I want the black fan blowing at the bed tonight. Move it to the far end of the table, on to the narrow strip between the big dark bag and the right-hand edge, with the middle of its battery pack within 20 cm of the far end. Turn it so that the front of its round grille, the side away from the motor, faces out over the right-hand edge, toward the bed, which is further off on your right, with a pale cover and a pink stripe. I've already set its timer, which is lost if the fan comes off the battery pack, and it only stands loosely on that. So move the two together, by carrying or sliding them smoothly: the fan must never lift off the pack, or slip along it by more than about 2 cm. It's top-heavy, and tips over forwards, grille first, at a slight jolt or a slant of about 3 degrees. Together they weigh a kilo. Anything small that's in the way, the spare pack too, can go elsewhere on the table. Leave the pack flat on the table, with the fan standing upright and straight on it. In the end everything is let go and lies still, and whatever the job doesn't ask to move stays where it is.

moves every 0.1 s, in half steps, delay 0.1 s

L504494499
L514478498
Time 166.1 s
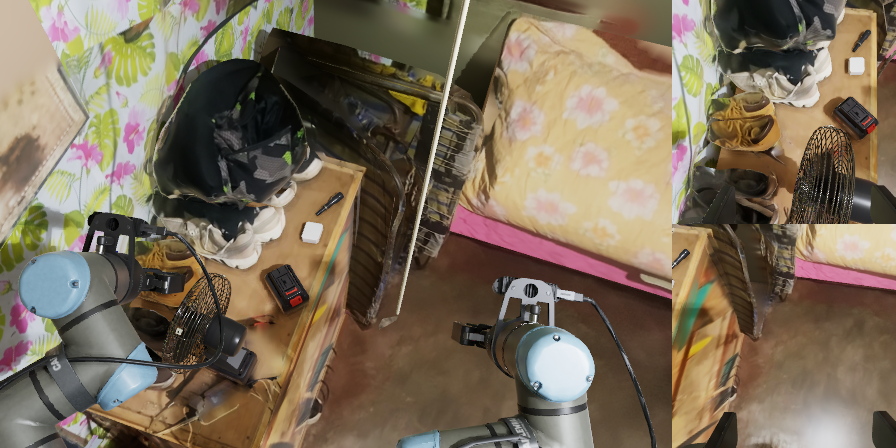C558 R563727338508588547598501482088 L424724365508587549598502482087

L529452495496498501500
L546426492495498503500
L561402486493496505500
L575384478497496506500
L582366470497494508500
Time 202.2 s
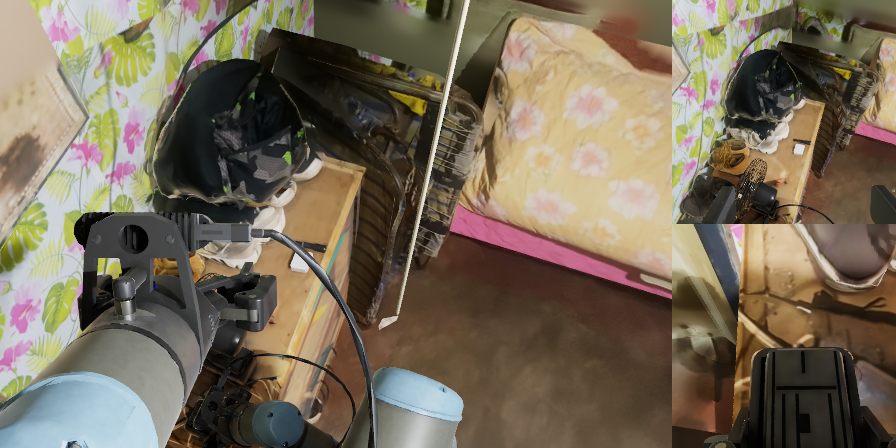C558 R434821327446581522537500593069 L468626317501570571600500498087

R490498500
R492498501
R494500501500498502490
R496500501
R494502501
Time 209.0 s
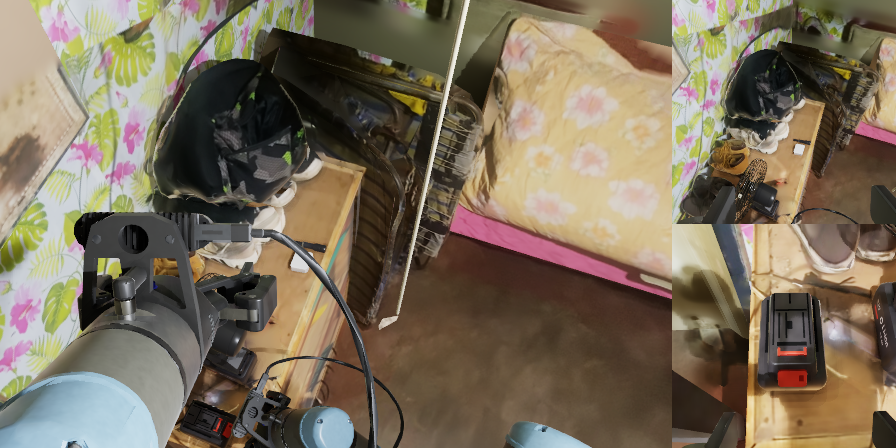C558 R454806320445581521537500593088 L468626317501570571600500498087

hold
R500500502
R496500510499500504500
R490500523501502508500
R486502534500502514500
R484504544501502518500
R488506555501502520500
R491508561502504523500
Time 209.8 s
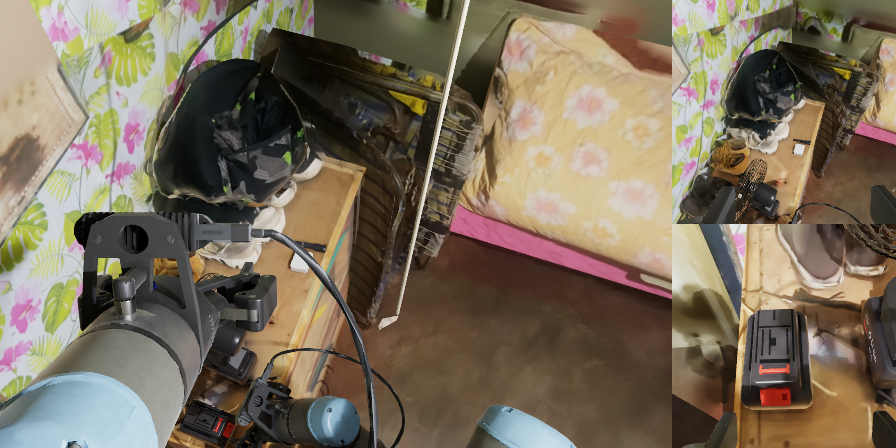C558 R452807328437574522537504593088 L468626317501570571600500498087

R501510567504504523500
R509514566508502526500
R519516566510502526500
R528520562512502524500
R537522555512502522500
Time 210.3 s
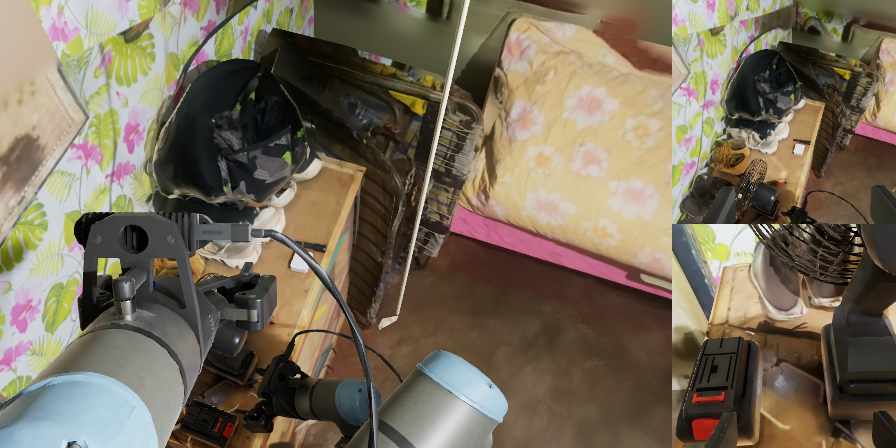C558 R455810344423558529539506592088 L468626317501570571600500498087

R543522546515502521500
R546522536515502519500
R544522528513502517500
R539520519512500512500
R531516511508500510500
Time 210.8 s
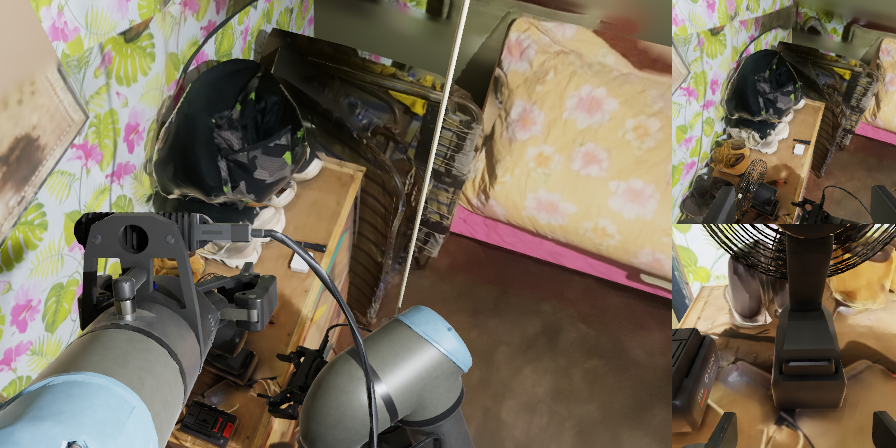C558 R464814350417544534539502592088 L468626317501570571600500498087

R519510505505500505500
R510504504
hold
hold
hold
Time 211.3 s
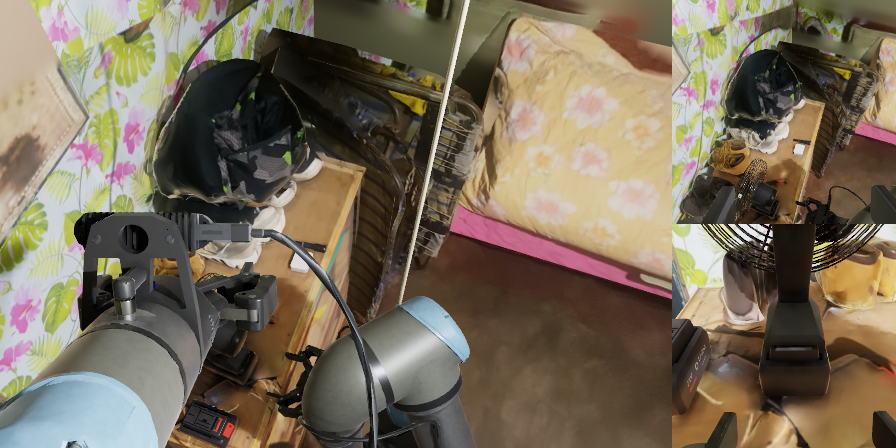C558 R466815351416542535539500592088 L468626317501570571600500498087

hold
R489504504
R478508508
R470512511
R470512509
R470512509500502500500
R470512509
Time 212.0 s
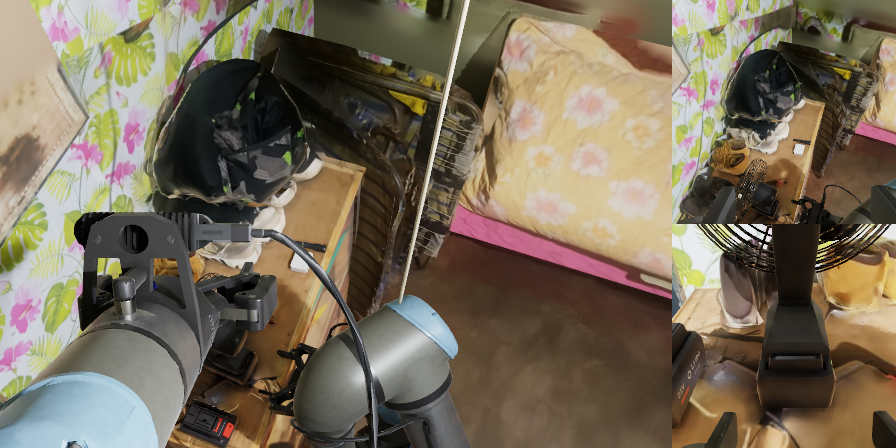C558 R461817353416542536539500592088 L468626317501570571600500498087

R470512511
R474510508
R474510508
R476512510
R474512512
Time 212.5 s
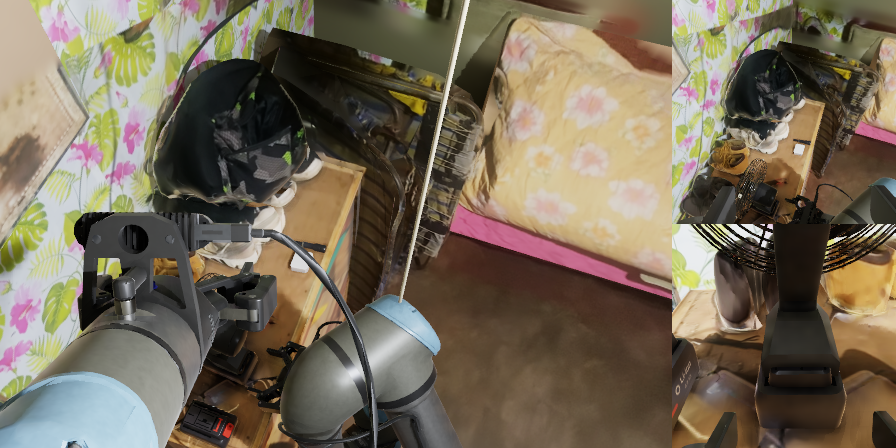C558 R454819355416541536540500592088 L468626317501570571600500498087

R476512510
R476510508
R478510508
R480510509
R484510507
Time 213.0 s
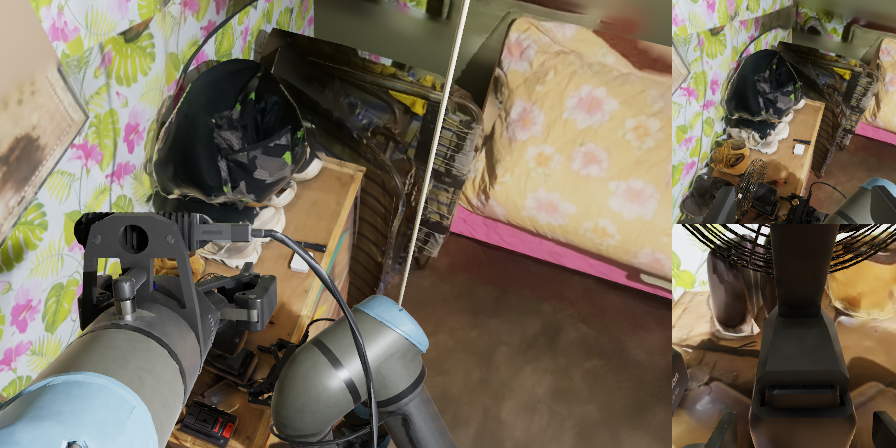C558 R449821358416541536540500592088 L468626317501570571600500498087

R487508506
R489506504
R489504502
R489504504
R489504504
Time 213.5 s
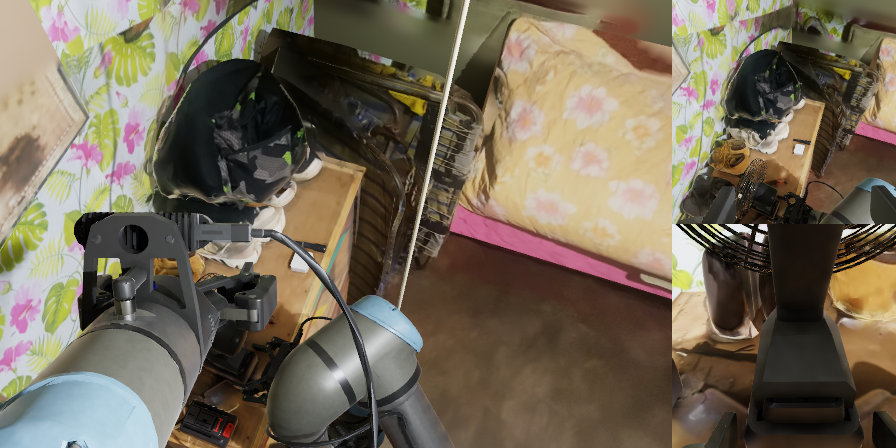C558 R447821359416541536540500592088 L468626317501570571600500498087

R489502504
R491502503
R491502503
R493500503
R493502503
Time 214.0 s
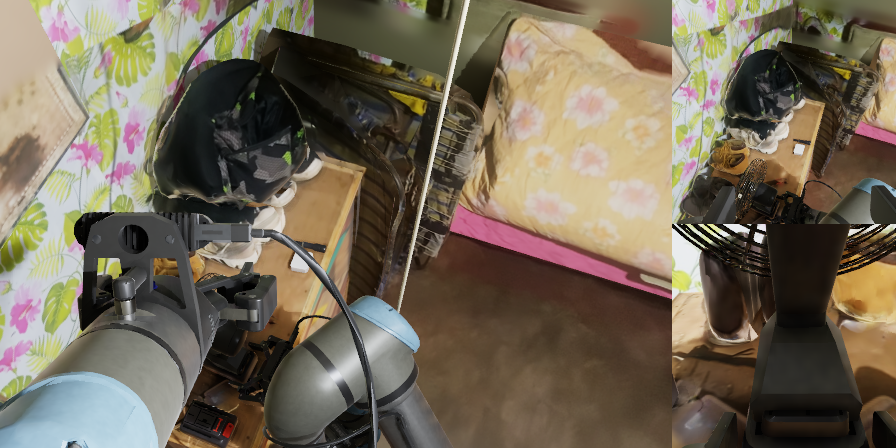C558 R445822360417542536540500592088 L468626317501570571600500498087

R493502503
R493500503
R494502501
R496502501
R496500501
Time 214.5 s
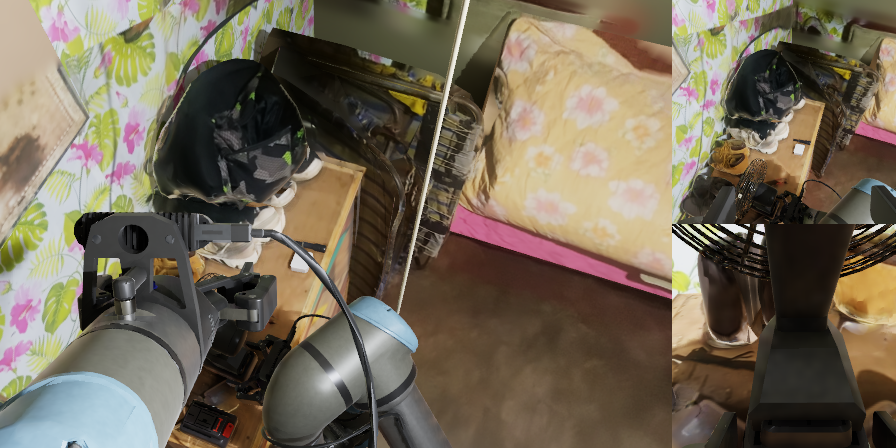C558 R443822360417541536540500592088 L468626317501570571600500498087

R496502501
R496502501
R493500503
R495502503
R493502503
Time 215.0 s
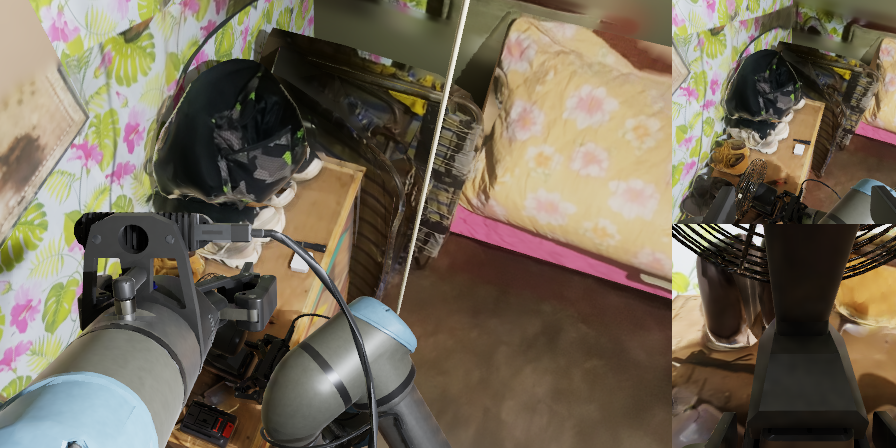C558 R443822361417542536540500592088 L468626317501570571600500498087

R496500501
hold
hold
hold
hold
R498500500500500500474
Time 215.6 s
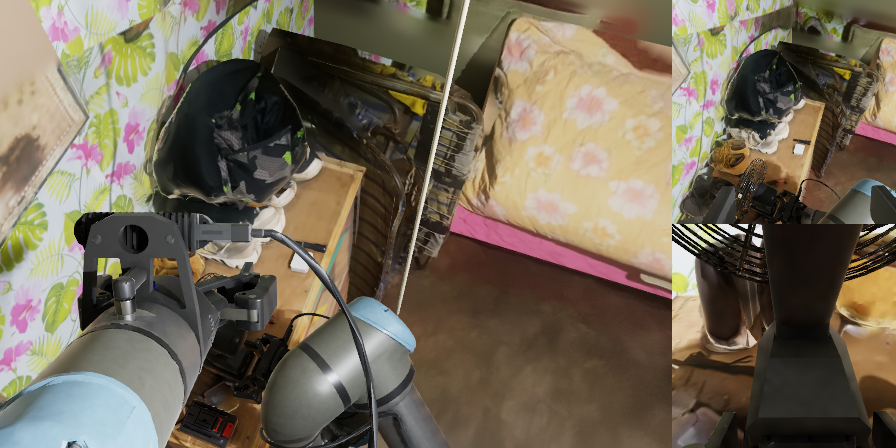C558 R442822361417542536540500592088 L468626317501570571600500498087

R500500500500500500474
R500500500500500500476
R500500500500500500492
R500500500500500500492
R500500500500500500492
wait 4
R504500503
R506500503502496502490
R511500504502490502490
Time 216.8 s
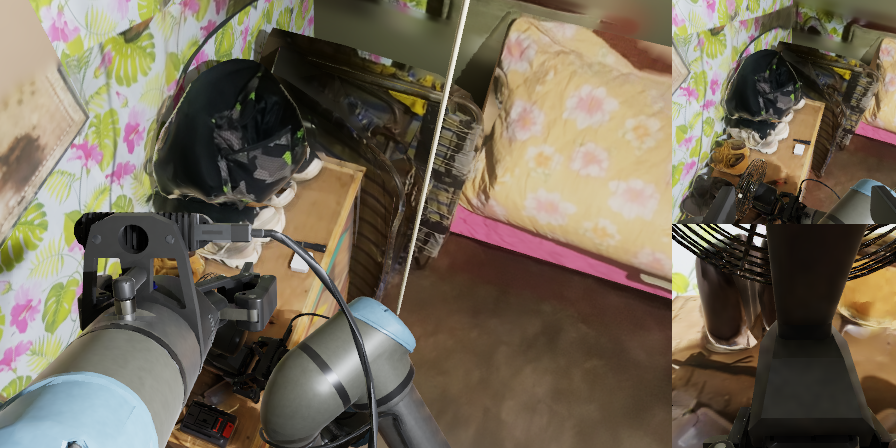C558 R442822361416541536539500592070 L468626317501570571600500498087

R513500504502486502490
R519500507500482500490
R523500510500482500490
R526500513500480500490
R526500513500478500490
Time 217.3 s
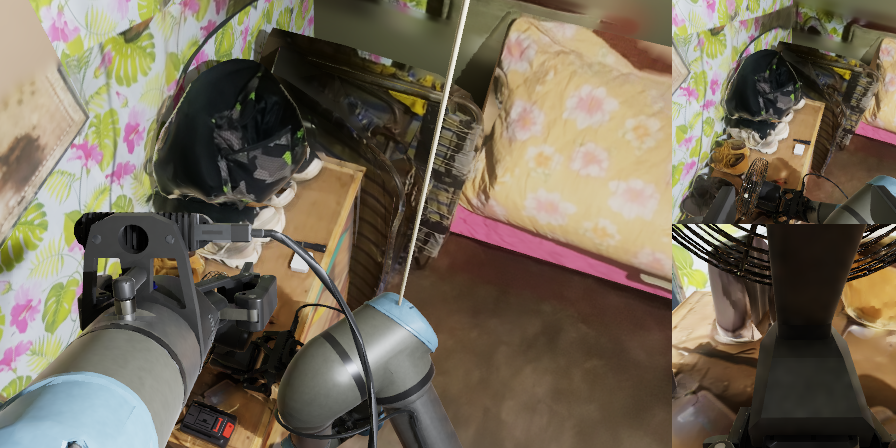C558 R446822362412540524527500596070 L468626317501570571600500498087

R524500514500478500490
R524500514500478500490
R522500514500478500490
R524500514500478500490
R524500514500478500490
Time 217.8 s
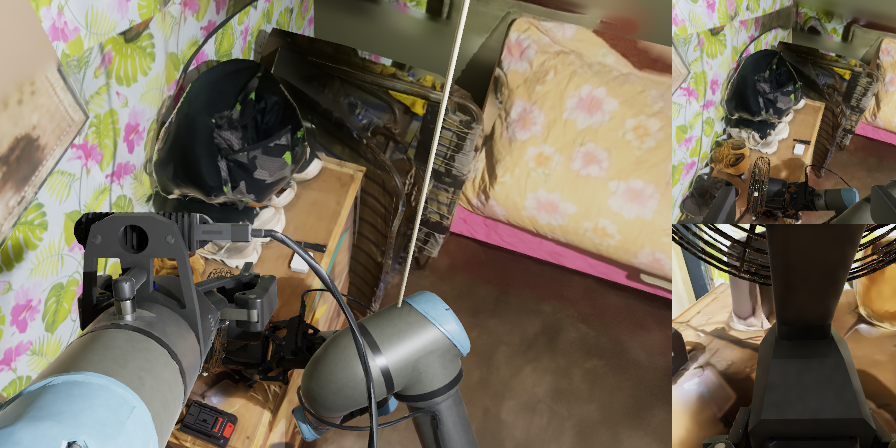C558 R451822365409540508509500600070 L468626317501570571600500498087

R522500516500480500490
R514500513500486500490
R512500510500488500490
R512500510502488500490
R514500513502486500490
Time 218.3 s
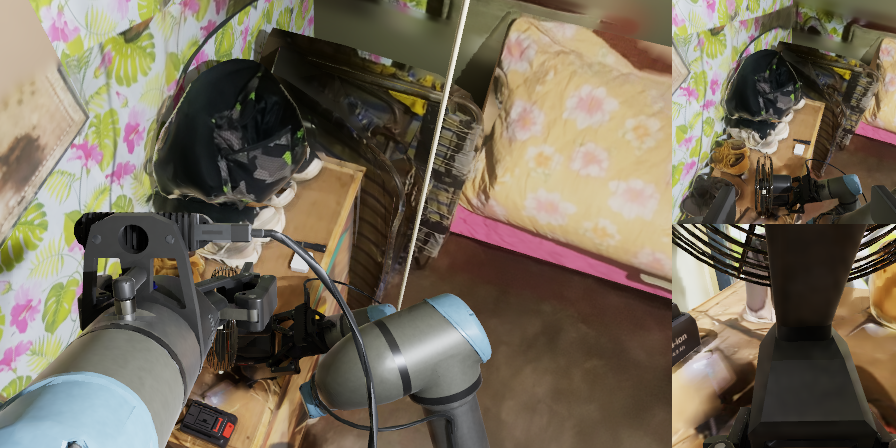C558 R455822368409540496496501600070 L468626317501570571600500498087

R512500512502488500490
R512500510500488500490
R512500510500488500490
R510500510500490500490
R508500510500492498490
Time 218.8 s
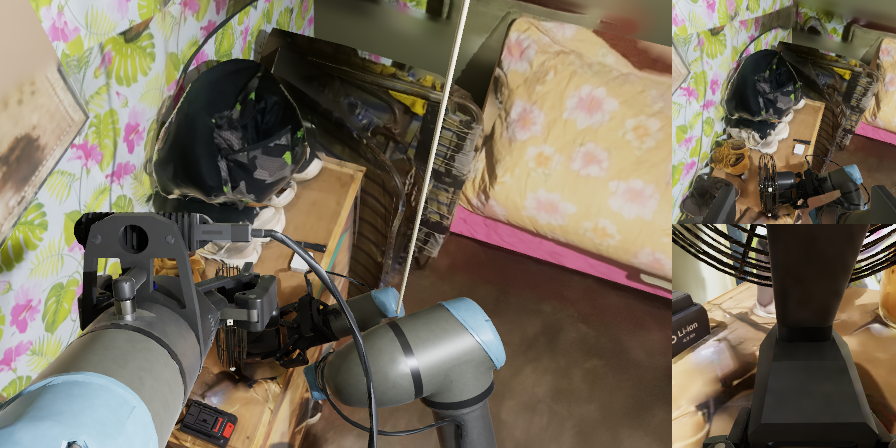C558 R458822370409540488487500599070 L468626317501570571600500498087

R507500509500492498490
R507500509500492500490
R507500507500492500490
R507500507500494500490
R505500505
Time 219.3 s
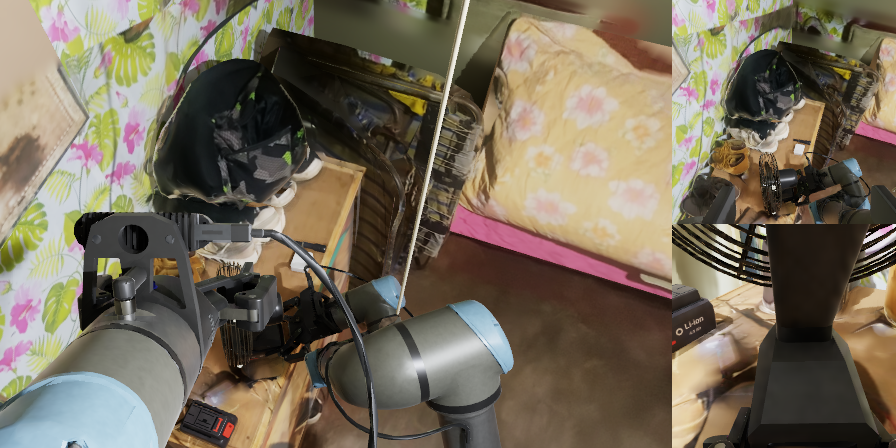C558 R459822372410541482481501598070 L468626317501570571600500498087

R503500505500496500490
R503500505
R503500505500494500490
R505500505
R505500505502496500490
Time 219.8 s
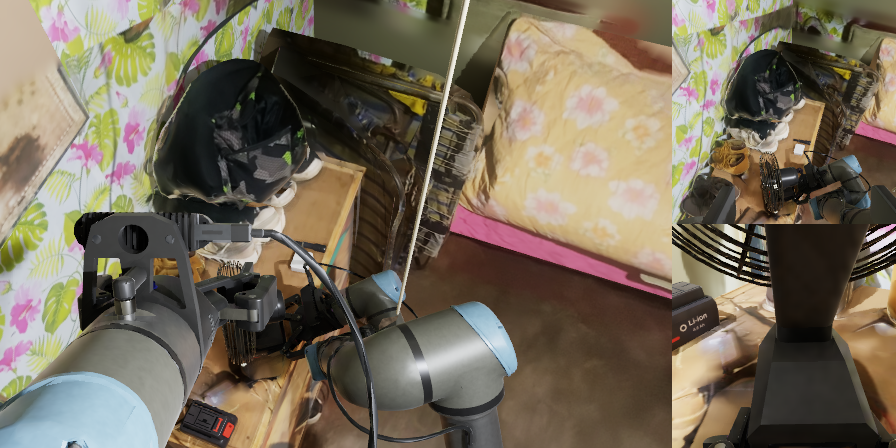C558 R460822372411540479477501597070 L468626317501570571600500498087

R505500505502496500490
R503500507
R503500507500496498490
R503500507500496498490
R505500505
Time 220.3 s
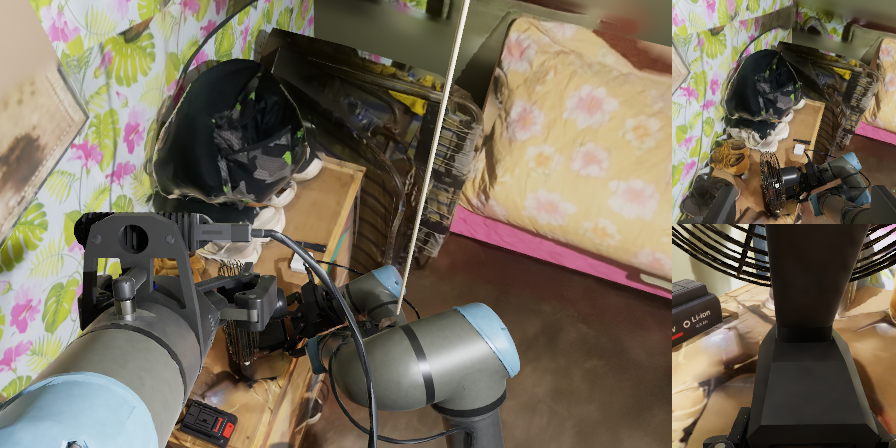C558 R460822373412541477475500597070 L468626317501570571600500498087

R505500505500496498490
R504500503
hold
hold
hold
